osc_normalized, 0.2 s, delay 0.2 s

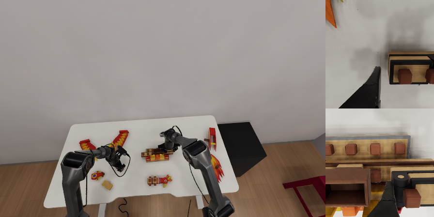R 384 -121 68, -1 0 -100, 2 -100 0, 63. L 320 226 44, 0 0 -100, -68 -74 0, 84. Camera -61 -56 1073, 63 -4 -77, -8 -100 -1

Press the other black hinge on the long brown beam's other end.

[0.000, 0.000, 0.000, 0.000, 0.000, 0.000, 0.56, 0.001, -0.001, -0.031, 0.000, 0.000, 0.000, -0.68]
